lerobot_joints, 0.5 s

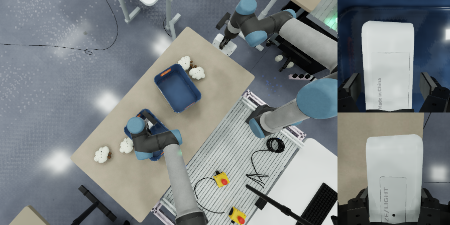R joints -208 -80 106 -116 -90 -28, 527 -535 165, 0 0 -100, 1 -100 0, 43. L joints -216 -61 97 -126 -90 59, 586 150 63, 0 0 -100, -100 9 0, 66. Camera 439 98 1071, 9 -11 -99, -77 -63 0
{"right_j1.pos": -207.9, "right_j2.pos": -80.2, "right_j3.pos": 106.0, "right_j4.pos": -115.6, "right_j5.pos": -89.8, "right_j6.pos": -28.5, "right_grip.pos": 51, "left_j1.pos": -216.1, "left_j2.pos": -60.9, "left_j3.pos": 96.5, "left_j4.pos": -125.8, "left_j5.pos": -90.0, "left_j6.pos": 59.4, "left_grip.pos": 77}

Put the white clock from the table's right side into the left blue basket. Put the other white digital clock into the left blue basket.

{"right_j1.pos": -207.9, "right_j2.pos": -80.2, "right_j3.pos": 106.0, "right_j4.pos": -115.6, "right_j5.pos": -89.8, "right_j6.pos": -28.5, "right_grip.pos": 4, "left_j1.pos": -216.1, "left_j2.pos": -63.8, "left_j3.pos": 94.5, "left_j4.pos": -120.8, "left_j5.pos": -90.0, "left_j6.pos": 59.3, "left_grip.pos": 77}
